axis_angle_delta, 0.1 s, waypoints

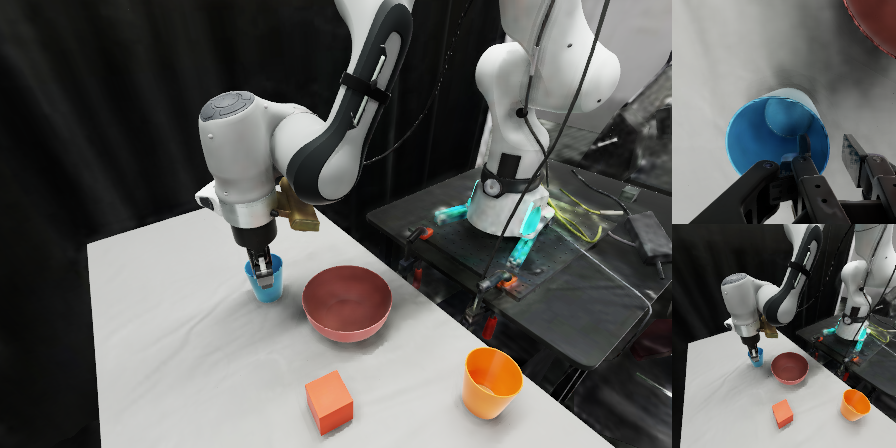R 572 -106 84, -4 -12 -99, 24 96 -13, 30. Camera 698 369 528, -43 -70 -56, -84 54 -3

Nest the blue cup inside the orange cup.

position: 0.0 -0.1 0.2; rotation: 0.42 -0.48 0.77 0.8; gripper: 2.7
